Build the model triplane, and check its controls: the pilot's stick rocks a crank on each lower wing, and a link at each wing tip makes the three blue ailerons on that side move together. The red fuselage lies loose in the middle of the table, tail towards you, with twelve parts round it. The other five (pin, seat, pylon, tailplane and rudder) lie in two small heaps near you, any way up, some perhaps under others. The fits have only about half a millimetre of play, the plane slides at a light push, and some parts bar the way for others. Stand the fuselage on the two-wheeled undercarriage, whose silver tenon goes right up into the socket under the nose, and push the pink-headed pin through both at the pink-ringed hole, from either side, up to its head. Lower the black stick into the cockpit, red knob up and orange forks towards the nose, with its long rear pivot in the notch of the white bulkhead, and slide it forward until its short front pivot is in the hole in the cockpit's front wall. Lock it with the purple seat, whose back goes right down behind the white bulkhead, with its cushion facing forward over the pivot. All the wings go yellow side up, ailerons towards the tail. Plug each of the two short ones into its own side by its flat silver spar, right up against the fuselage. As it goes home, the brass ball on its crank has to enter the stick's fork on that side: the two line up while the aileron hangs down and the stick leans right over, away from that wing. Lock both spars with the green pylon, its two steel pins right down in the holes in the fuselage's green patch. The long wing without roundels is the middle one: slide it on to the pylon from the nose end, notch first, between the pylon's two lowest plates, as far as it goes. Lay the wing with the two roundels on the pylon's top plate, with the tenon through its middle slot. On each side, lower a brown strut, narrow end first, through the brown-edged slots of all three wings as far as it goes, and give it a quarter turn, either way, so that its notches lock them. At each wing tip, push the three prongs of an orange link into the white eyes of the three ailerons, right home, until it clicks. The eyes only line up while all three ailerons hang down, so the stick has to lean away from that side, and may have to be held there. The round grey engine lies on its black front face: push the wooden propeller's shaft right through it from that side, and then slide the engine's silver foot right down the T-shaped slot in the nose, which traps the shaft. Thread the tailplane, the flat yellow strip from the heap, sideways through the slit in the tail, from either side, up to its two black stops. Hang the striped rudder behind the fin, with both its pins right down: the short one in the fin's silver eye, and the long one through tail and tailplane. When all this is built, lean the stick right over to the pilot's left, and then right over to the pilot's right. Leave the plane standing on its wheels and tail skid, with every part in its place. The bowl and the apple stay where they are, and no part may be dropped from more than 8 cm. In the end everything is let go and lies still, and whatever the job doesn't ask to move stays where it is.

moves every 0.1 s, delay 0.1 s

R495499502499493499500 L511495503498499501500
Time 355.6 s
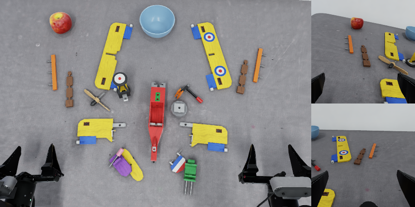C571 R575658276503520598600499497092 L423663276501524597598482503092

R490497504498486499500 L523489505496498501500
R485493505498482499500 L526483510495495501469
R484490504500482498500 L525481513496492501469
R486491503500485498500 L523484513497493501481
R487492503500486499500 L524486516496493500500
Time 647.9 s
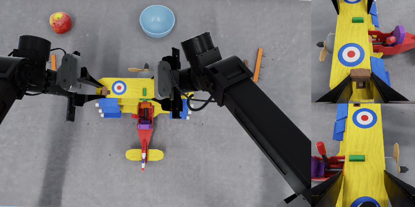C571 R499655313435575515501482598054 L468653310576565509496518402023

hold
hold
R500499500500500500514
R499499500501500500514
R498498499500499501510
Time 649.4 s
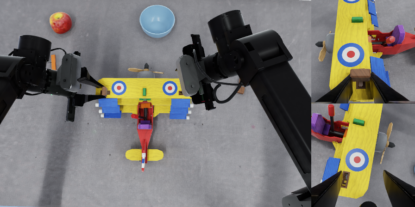C571 R521645315454588515473471592041 L468653310576565509496518402023

R543509504512477478500
R544515506513477477500
R545519507514477477500
R545522509515477477500
R543521512516477478500
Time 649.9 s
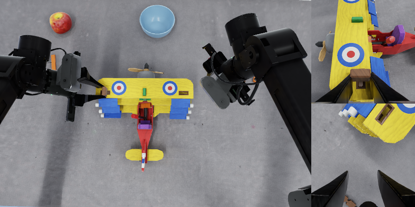C571 R544655317485597520433475570039 L468653310576565509496518402023

R540525512515478479500
R538528513515478481500
R535531514514480482500
R532533514514481483500
R524528513512485487500
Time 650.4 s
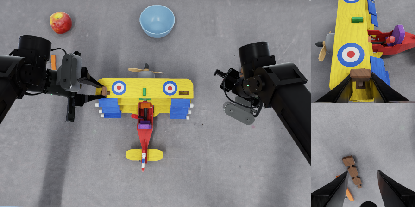C571 R563674319507593535409492541039 L468653310576565509496518402023

R518522513511488490500
R511512511509491493500
R507508509506494495500
R504504507504496498500
R502503504503497499500
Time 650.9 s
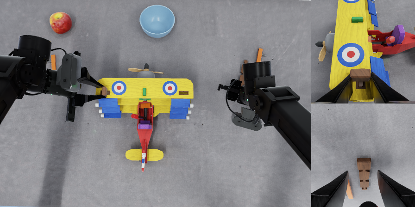C571 R570683322513589545404500529039 L468654310576565509496518402023

R500499503502498500500
R498497503
R498497502
R498497502
R498496502
R498497502
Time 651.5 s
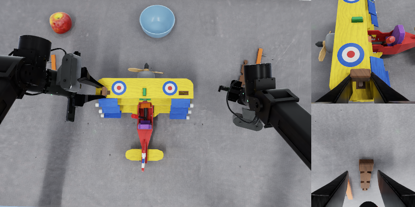C571 R570684322513588546404500527039 L468654310576565509496518402023

R498498501
R499498501
R499498501
hold
hold
hold
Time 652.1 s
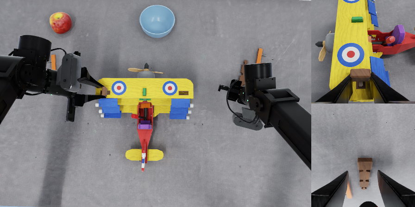C571 R570683323513588546404500527039 L468654310576565509496518402023

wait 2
R501507504
R502514508
R503518510
R503518509
R502515508
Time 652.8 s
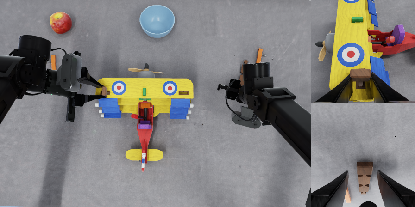C571 R571688326512588546404499527039 L468654310576565509496518402023

R502513507
R501508504
R501505502
R501503500500500500471
R501503500500500500472
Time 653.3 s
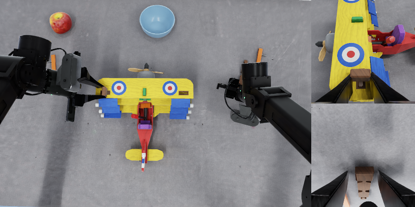C571 R571691327512587547404499527027 L468654310576565509496518402023

R501503499500500500484
R501504499500500499490
R501503499499500499490
R500503498499500500490
R500494498
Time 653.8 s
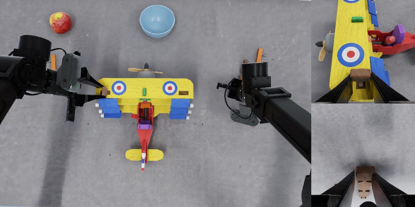C571 R571691328512587548404499527022 L468654310576565509496518402023

R500485498
R500473498
R500463501
R500474501
R500489499
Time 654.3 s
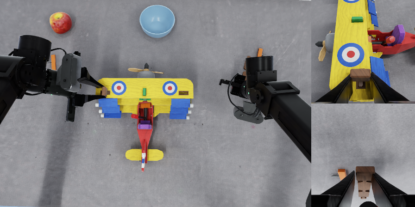C571 R571681328512587547404499527022 L468654310576565509496518402023

R500498499
R500497500
R500496501
R500496501
R500497501
R500497501
R500498501
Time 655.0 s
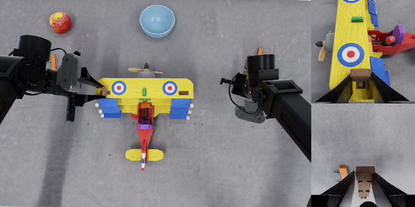C571 R571681327512588546404500527022 L468654310576565509496518402023

hold
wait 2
R495487499503507503490
R489475497506513506490
R482461496510521511490
R479456495511526514490
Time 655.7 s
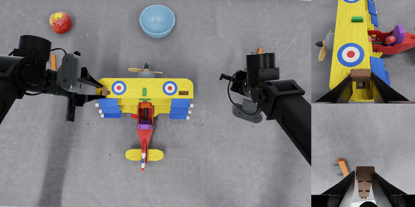C571 R567672327513585551408490539022 L468654310575565509496518402023

R477454494513529518490
R476455492514531520490
R475458491514531523490
R476461491515531524490
R477465491515530526490
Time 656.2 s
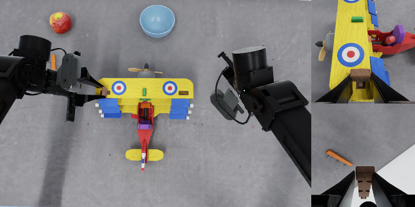C571 R555650324515576564442454567022 L468654310575565509496518402023

R476467491516529528490
R476469491516528530490
R477470492516527531490
R478471492515526532490
R477472491515524533490
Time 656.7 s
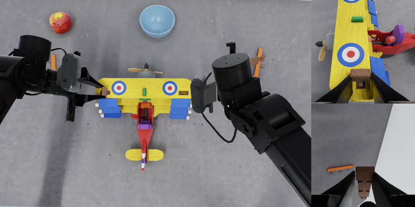C571 R544636319513565575498425566022 L468654310575565509496518402023

R477473490515523534490
R478474490515522535490
R479478490514522536490
R480480490514521537490
R480483489513519538490
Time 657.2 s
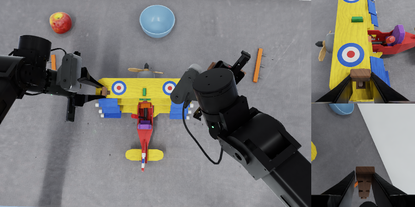C571 R533625313509554584556428540022 L468654310575565509496518402023

R481485489513518539490
R482488489512517538490
R483491489511516537490
R486494490510514534490
R488495492509512531490
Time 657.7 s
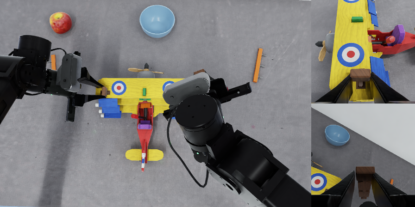C571 R524622307503543590593465513022 L468654310575565509496518402023

R490498494507510527490
R490500494507509525490
R494504497505506518490
R496506500504504512490
R498504501503503507490
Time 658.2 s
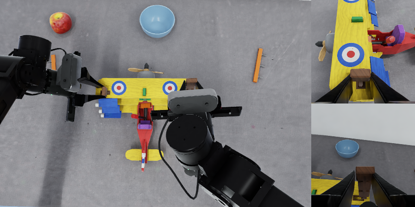C571 R520625304500537593600494502022 L468654310575565509496518402023

R499502501503502505490
R499501501502502504490
R499501501502502503490
hold
hold
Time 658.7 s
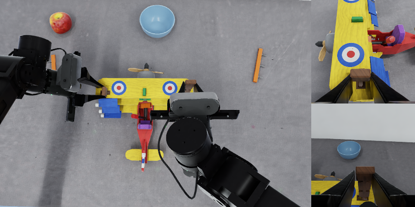C571 R520626304500536593600499500022 L468654310575565509496518402023

hold
hold
hold
hold
hold
